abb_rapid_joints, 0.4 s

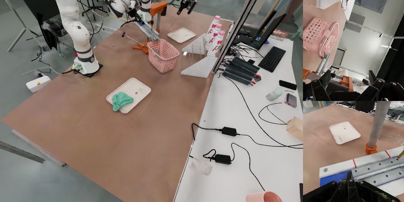R joints 66 4 6 -134 -85 158 108, 208 52 219, 54 46 -71, 65 -76 0, 0. L joints -1 9 -6 -130 -94 95 29, 499 207 353, 1 -100 0, 34 1 94, 88. Camera 845 -1154 858, -22 54 -81, 90 44 5
T_ROB_R: MoveAbsJ [66.1,4.0,5.9,-134.0,-85.1,157.8,108.3], vmax, fine, tool0;
T_ROB_R: g_MoveTo 0.3;
T_ROB_L: MoveAbsJ [-0.6,8.9,-6.1,-130.5,-93.7,95.2,29.4], vmax, fine, tool0;
T_ROB_L: g_MoveTo 88.0;

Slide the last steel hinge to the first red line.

T_ROB_R: MoveAbsJ [65.3,3.6,5.2,-134.8,-86.4,159.0,108.7], vmax, fine, tool0;
T_ROB_R: g_MoveTo 0.0;
